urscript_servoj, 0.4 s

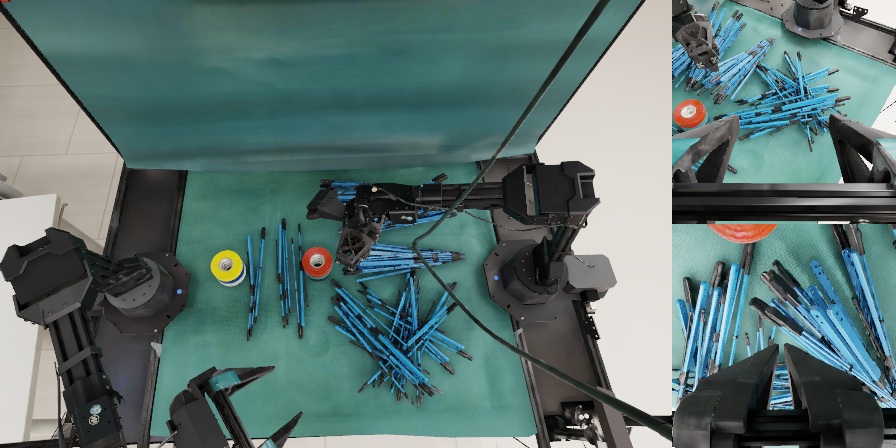R joints -10 16 1 9 74 21, 38 -51 135, -16 -1 -99, 82 -55 -13, 0. L joints -60 12 -16 64 94 -88, -258 96 365, 49 -76 -43, -84 -54 1, 70. Camera -287 19 980, 43 -2 -90, -4 -100 0
servoj([-0.1722, 0.2785, 0.0233, 0.1606, 1.2945, 0.3639]) # right
rq_move(255) # right
servoj([-1.0507, 0.2062, -0.2807, 1.1250, 1.6366, -1.5349]) # left
rq_move(1) # left

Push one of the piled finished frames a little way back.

servoj([-0.1667, 0.1559, 0.1962, 0.0787, 1.3102, 0.1643]) # right
rq_move(0) # left
